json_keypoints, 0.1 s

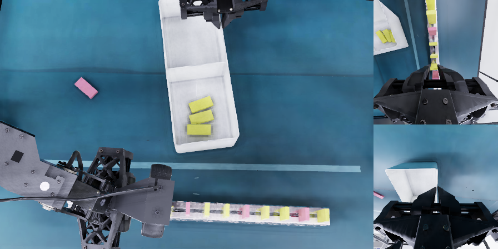R 246 -49 65, 0 -1 -100, 12 -99 1, 2. L -106 105 95, -2 -28 -96, -100 9 -1, 19. Camera -167 6 798, 27 1 -96, 1 -100 -1
{"right": {"points": [245.7, -48.1, 185.3, 244.5, -38.3, 65.2, 247.2, -60.3, 65.4]}, "left": {"points": [-103.3, 139.4, 210.2, -125.1, 107.3, 94.9, -86.4, 103.6, 95.2]}}

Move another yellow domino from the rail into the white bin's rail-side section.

{"right": {"points": [245.0, -47.5, 183.1, 243.4, -39.7, 62.9, 245.7, -59.5, 63.3]}, "left": {"points": [-95.6, 133.6, 257.2, -108.8, 100.8, 142.1, -88.9, 98.9, 142.1]}}
